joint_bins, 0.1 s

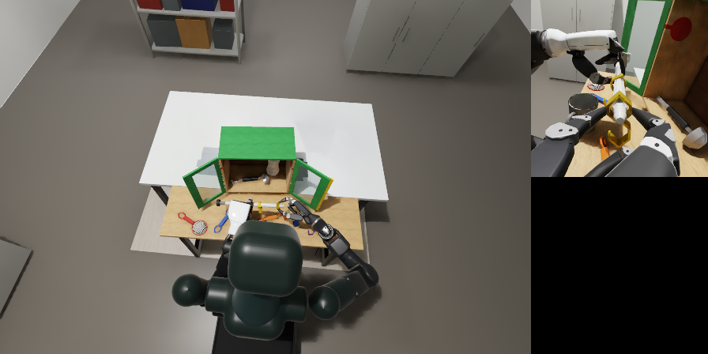R joints -27 -42 34 -19 26 10 6, 391 -60 184, 3 99 -15, 98 0 18, 26, tips 21 70 204, 17 117 202, 3 69 135, -20 76 137, -43 84 138. L joints -7 -5 -23 -38 104 9 -28, 395 60 171, 74 -39 -55, 61 5 79, 15, tips 7 93 183, 9 131 179, 20 97 133, 42 104 129, 65 111 125. Camera -82 -16 1277, 49 2 -87, 9 -100 2

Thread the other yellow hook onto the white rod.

128 129 129 127 127 129 127 0 128 128 128 128 128 128 128 128 128 128 128 128 128 128 128 128 128 128 128 128 128 128 0 128 128 128 128 128 128 128 128 128 128 128 128 128 128 128
